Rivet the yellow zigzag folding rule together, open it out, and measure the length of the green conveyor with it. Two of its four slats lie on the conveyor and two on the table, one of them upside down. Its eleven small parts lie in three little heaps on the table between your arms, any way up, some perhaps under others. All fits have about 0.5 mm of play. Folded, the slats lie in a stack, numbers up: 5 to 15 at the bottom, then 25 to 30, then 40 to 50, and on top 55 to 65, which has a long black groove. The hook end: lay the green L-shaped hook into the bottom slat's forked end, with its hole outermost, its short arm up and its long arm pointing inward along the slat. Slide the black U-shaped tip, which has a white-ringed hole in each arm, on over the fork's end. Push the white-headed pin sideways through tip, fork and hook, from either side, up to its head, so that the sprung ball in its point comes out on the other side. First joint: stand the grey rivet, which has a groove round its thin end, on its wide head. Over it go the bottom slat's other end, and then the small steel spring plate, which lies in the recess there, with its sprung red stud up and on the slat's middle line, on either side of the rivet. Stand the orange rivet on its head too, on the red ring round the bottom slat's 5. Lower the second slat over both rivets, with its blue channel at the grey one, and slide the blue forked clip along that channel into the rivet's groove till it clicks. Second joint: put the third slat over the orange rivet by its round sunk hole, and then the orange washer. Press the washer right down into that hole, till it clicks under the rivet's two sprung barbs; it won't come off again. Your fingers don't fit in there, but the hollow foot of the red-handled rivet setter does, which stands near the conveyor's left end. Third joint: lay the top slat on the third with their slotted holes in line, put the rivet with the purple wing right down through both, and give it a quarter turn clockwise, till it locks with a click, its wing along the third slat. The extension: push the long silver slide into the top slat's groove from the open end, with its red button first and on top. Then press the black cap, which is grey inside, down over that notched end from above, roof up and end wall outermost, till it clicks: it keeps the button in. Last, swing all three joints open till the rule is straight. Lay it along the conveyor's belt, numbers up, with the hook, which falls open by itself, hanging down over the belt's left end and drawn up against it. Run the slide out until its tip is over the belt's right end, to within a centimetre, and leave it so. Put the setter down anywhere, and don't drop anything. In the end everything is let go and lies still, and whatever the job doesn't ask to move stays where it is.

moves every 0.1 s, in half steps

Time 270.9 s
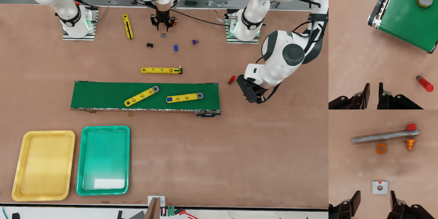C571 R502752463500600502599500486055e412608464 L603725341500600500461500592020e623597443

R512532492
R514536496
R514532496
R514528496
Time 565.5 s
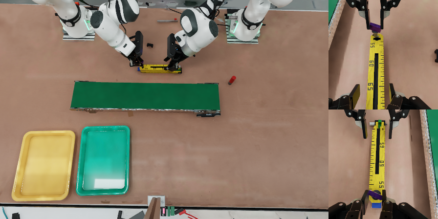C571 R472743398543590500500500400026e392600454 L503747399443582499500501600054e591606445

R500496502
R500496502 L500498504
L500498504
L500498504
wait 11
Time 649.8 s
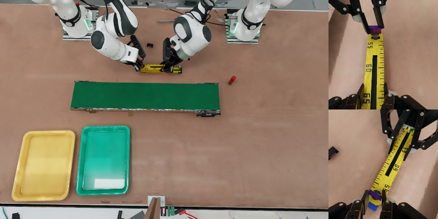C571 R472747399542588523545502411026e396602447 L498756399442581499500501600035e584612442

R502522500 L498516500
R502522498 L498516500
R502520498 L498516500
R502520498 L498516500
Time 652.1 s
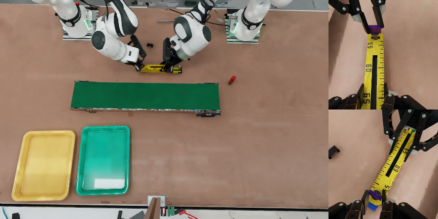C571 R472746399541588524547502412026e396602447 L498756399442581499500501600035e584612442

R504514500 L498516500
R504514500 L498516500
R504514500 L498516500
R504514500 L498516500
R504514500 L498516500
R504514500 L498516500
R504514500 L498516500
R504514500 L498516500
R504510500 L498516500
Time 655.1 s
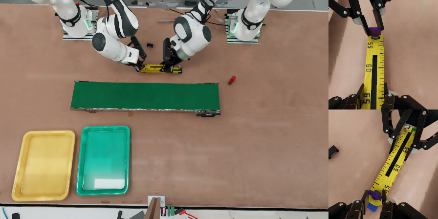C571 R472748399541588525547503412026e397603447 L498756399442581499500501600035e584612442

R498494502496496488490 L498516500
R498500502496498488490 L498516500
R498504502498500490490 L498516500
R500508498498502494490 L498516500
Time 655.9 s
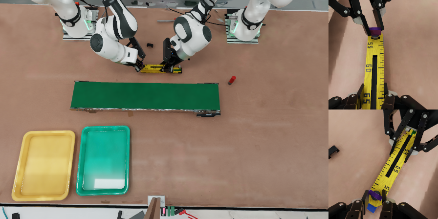C571 R473748399544586525549501413026e396603446 L498756399442581499500501600035e584612442

R490512494 L498516500
R488512496 L498516500
R486512500 L498516500
R488512504 L498516500
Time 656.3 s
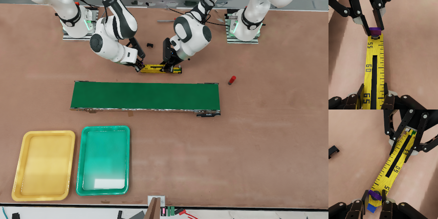C571 R473748398544586525549501413026e396603446 L498756399442581499500501600035e584612442

R488512508 L498516500
R492512510 L498516500
R494512512 L498516500
R498512512 L498516500
R502512510 L498516500
R504512506 L498516500
R506512504 L498516500
R504512500 L498516500
R504512496 L498516500
R500516498 L498516500
R496520502 L498516500
R496520502 L498516500
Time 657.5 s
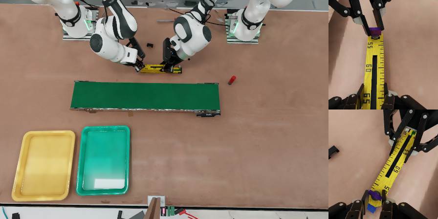C571 R473748399544586525549500413026e396603446 L498756399442581499500501600035e584612442

R496520502 L498516500
R496520502 L498516500
R496520502 L498516500
R496520502 L498516500
R496520502 L498516500
R496520502 L498516500
R496520502 L498516500
R496520502 L498516500
R496520502 L498516500
R496520502 L498516500
R496508502 L498516500
R498498500 L498516500
L498516500
L498516500
R498498500498502500518 L498516500
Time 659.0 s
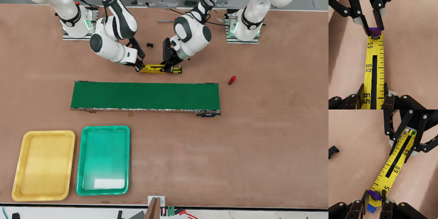C571 R473748399545586525549500413026e396603446 L498756399442581499500501600035e584612442

R498498500498502500518 L498516500
R498498500498502500518 L498516500
R496498502498502500511 L498516500
R488502502 L498516500
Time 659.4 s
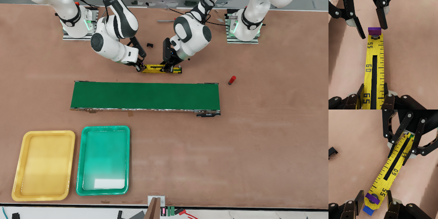C571 R474747398545586524549499413044e396603446 L498756399442581499500501600035e584612442

R486502502 L498516500
R486502504 L498516500
R486502504 L498516500
R488502504 L498516500
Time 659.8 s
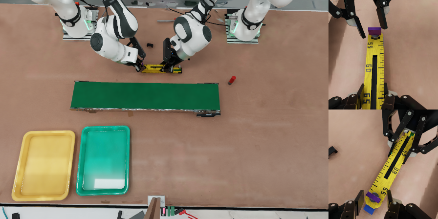C571 R473747398545586524548499412044e396603446 L498756399442581499500501600035e584612442

R490500502 L498516500
R494498502 L498516500
R498494500500504504500 L498516500
R500490500500506508500 L498516500
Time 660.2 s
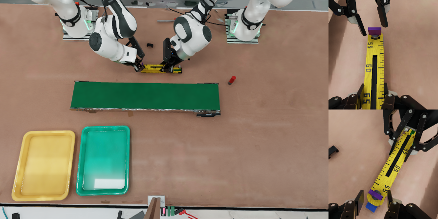C571 R472747398545586523547500412044e396603447 L498756399442581499500501600035e584612442

R502492500498514520500 L498516500
R500494504497520530500 L498516500
R500498506495524538500 L498516500
R502500508493528540500 L498516500
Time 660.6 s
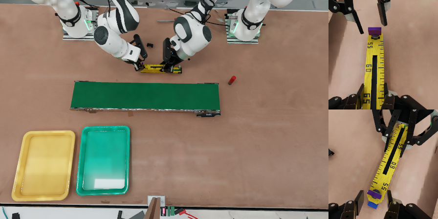C571 R472746398535592518535505407044e395602449 L498756399442581499500501600035e584612442

R500502506491530540500 L498516500
R498504502489532540500 L498516500
R496506500487532540500 L498516500
R498506496485534540500 L498516500
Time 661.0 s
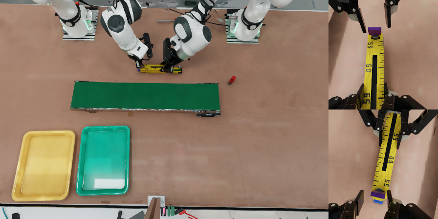C571 R472745400519598509516506402044e397601452 L498756399442581499500501600035e584612442

R500504494485530534500 L498516500
R502504492487526532500 L498516500
R504504486490518526500 L498516500
R504506480490512522500 L498516500
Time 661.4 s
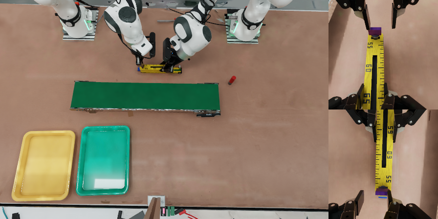C571 R471744402507600503501503400044e397601455 L498756399442581499500501600035e584612442

R504508476492506516500 L498516500
R504512476494502512500 L498516500
R504514478494498512500 L498516500
R504514478494498512500 L498516500
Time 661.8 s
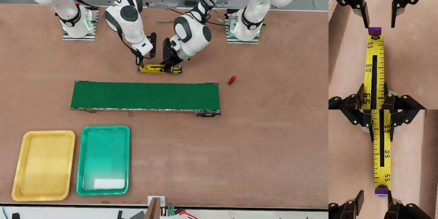C571 R471744401505600502498502400044e398601455 L498756399442581499500501600035e584612442

R506514480494496510500 L498516500
R508514482496498508500 L498516500
R506514486496498506500 L498516500
R504510490 L498516500
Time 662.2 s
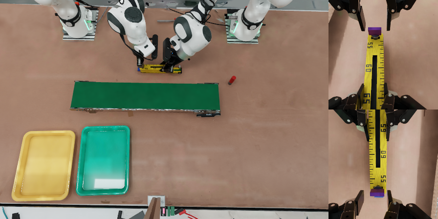C571 R472745399502600500499500400044e401603455 L498756399442581499500501600035e584612442

R502504496 L498516500
L498516500
R498494502 L498516500
R496492504 L498516500
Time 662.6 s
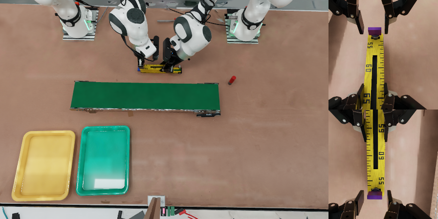C571 R472746398500600499499499400044e402603455 L498756399442581499500501600035e584612442

R496494504 L498516500
R496494504 L498516500
R496494506 L498516500
R496494506 L498516500
R496494506 L498516500
R496494506 L498516500
R496494506 L498516500
R496496506 L498516500
R494500504 L498516500
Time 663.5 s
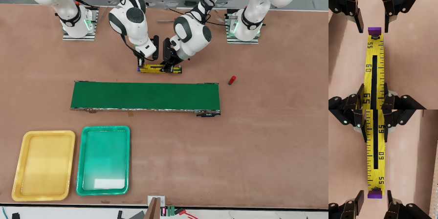C571 R472745398501600499499499400044e402603455 L498756399442581499500501600035e584612442

R496502504 L498516500
R496502502 L498516500
L498516500
L498516500
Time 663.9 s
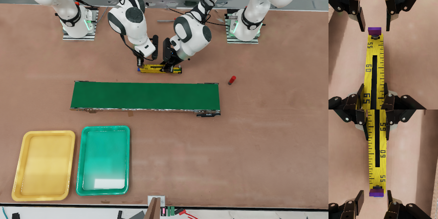C571 R471746399501600500499500400044e401603455 L498756399442581499500501600035e584612442

L498516500
R504500498 L498516500
R504502498 L498516500
R504506496 L498516500
R504508496 L498516500
R504512496 L498516500
R504512496500498500500 L498516500
R504514496 L498516500
R504516496 L498516500
R504516496 L498516500
R504516496 L498516500
R504516496 L498516500
R506514494 L498516500
R504514494 L498516500
R504514494 L498516500
R504510494 L498516500
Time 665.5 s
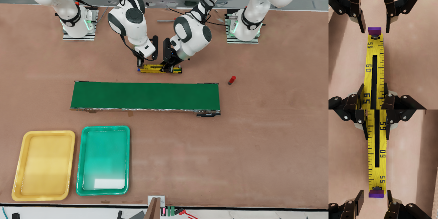C571 R471747399501600499499499400044e402603455 L498756399442581499500501600035e584612442

R506506496 L498516500
R508502498 L498516500
R508498498 L498516500
R508496500 L498516500
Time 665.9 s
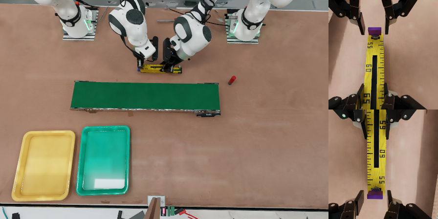C571 R471748399501600499500499400044e403604454 L498756399442581499500501600035e584612442

R506496500 L498516500
L498516500
L498516500
L498516500
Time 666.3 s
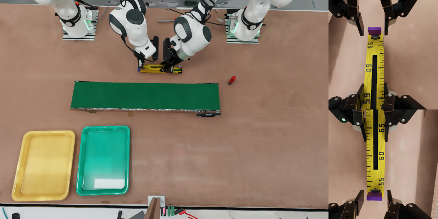C571 R472748398501600499500499400044e403604454 L498756399442581499500501600035e584612442

L498516500
L498516500
L498516500
L498516500
L498516500
R500500500500500500460 L498516500
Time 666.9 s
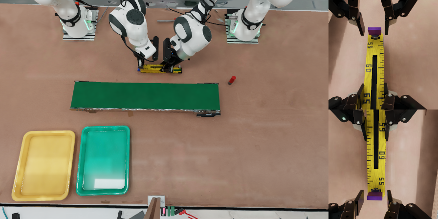C571 R472748399501600500500500400043e403604454 L498756399442581499500501600035e584612442

R500500500500500500460 L498516500
R500500500500500500460 L498516500
R500500500500500500474 L498516500
R500500500500500500474 L498516500
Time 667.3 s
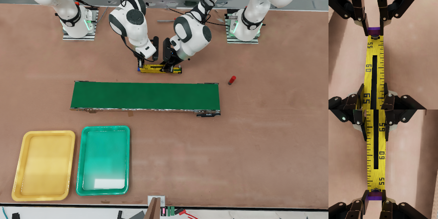C571 R472748398501600500500500400026e403604454 L498756399442581499500501600035e584612442

R500500500500500500474 L498516500
L498516500
L498516500
L498516500
L498516500
L498516500
L498516500
L498516500
L498516500
L498516500
L498516500
L498516500
L498516500
R500488502500500498490 L498516500
R502476502500500496490 L498516500
R500476502 L498516500
R500476502 L498516500
R500482502 L498516500
R500488502 L498516500
R500494502 L498516500
R500494502 L498516500
R500494502 L498516500
